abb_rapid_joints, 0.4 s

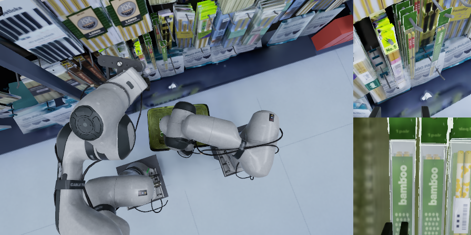R joints 57 94 2 -109 5 202 -26, 172 -4 21, 0 -1 -100, 98 -21 0, 12. L joints -15 -56 -10 -157 -16 137 12, 369 89 864, 52 -27 -81, -47 -88 -1, 42. Camera 98 29 1514, 13 -5 -99, -31 -95 1
T_ROB_R: MoveAbsJ [57.3,93.8,1.6,-108.6,4.8,201.9,-25.5], vmax, fine, tool0;
T_ROB_R: g_MoveTo 12.1;
T_ROB_L: MoveAbsJ [-14.9,-55.5,-10.4,-156.6,-15.7,136.6,11.5], vmax, fine, tool0;
T_ROB_L: g_MoveTo 42.1;

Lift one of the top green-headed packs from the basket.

T_ROB_R: MoveAbsJ [58.0,94.5,1.9,-107.9,4.9,201.9,-25.1], vmax, fine, tool0;
T_ROB_R: g_MoveTo 12.3;
T_ROB_L: g_MoveTo 42.4;
